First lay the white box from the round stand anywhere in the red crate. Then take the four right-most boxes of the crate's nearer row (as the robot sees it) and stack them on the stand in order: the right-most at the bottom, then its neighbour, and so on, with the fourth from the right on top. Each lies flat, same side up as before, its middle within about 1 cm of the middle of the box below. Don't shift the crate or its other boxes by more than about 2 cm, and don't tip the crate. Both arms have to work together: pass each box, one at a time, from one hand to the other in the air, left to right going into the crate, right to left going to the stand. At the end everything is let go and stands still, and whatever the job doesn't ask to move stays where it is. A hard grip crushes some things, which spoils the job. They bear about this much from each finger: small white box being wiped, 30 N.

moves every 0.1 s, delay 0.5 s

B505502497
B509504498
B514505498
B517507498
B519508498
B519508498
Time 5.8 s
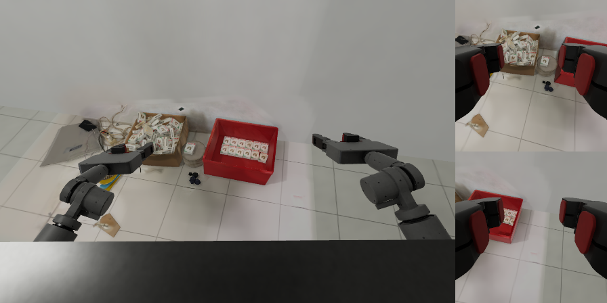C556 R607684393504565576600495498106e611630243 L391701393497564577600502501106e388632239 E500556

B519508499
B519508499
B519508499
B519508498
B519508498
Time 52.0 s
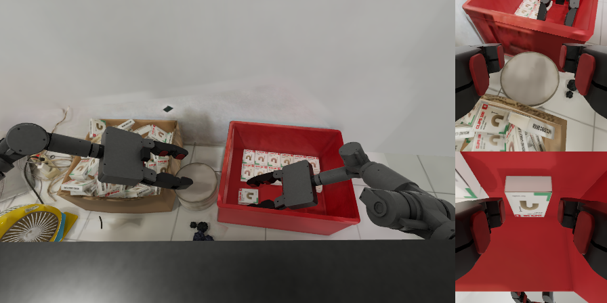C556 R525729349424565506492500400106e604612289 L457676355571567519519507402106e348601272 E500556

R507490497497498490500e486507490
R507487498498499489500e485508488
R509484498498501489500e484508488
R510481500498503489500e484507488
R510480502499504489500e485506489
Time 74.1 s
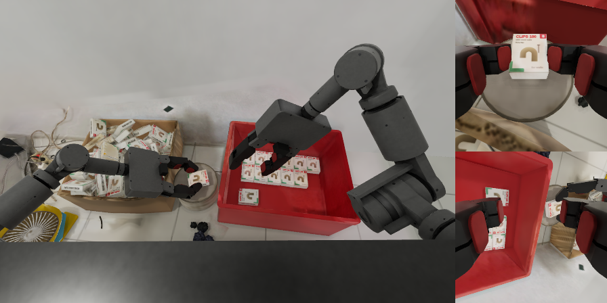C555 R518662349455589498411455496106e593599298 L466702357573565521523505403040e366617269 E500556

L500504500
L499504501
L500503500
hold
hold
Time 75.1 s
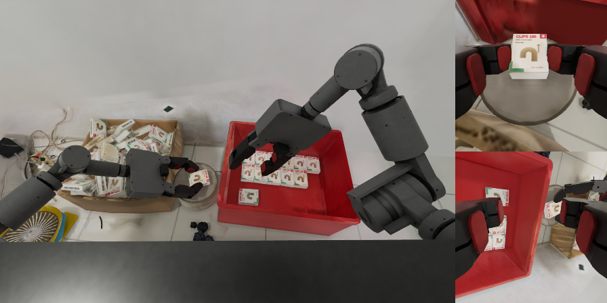C555 R518662349455589498411455496106e593599298 L466704358574564522524505403040e367617268 E500556

L495496499501500500532
L497499499500500500540
L499500500500500500511
hold
L500500500500501500506
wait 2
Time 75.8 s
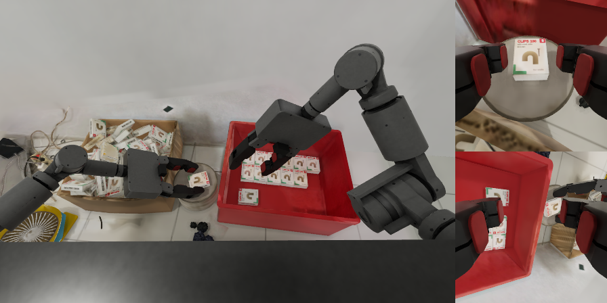C555 R518662349455589498411455496106e593599298 L465703357574564521524504403101e366617268 E500556

hold
hold
L499491501e496499499
L494469502e487492501
L489447501500502501500e477485503
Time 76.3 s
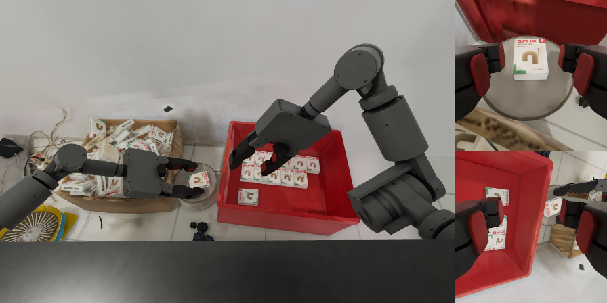C555 R518662349455589498411455496106e593599298 L464703357574564521524504403106e365616268 E500556

L485438496500503503500e474480505
L485446492500502504500e476481504
L489466491500502503500e483487502
L494487496e493494501
L498498499
hold
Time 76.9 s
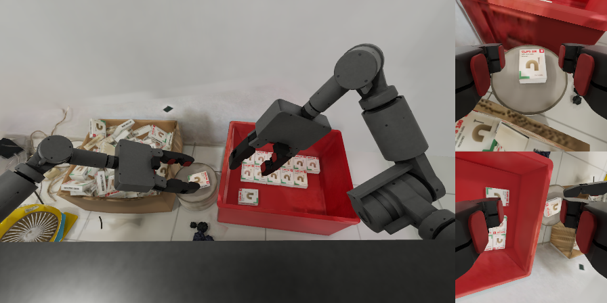C555 R518662349455589498411455496106e593599298 L461688357573565520523504403106e360613269 E500556

hold
hold
R501501500501499500500e501501500
R503505501501497499500e502501500
R505510503502495499500e502500500
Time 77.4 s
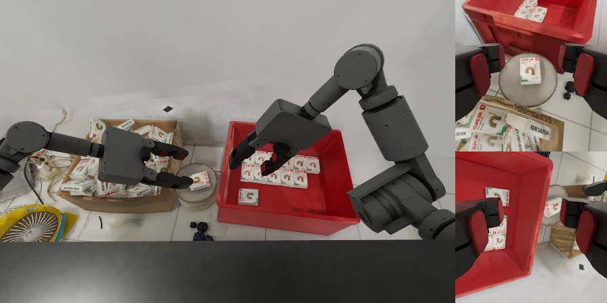C555 R518662349455589498411455496106e593599298 L458675355572567518521504402106e354608270 E500556

R508515505504492498500e504502499
R511519506506490497500e505502499
R514524507506488496500e506502499
R518528507507486495500e506501500
R521530508507484495500e507501499
R524533509507482494500e507501500
R528535510508481493500e508501499
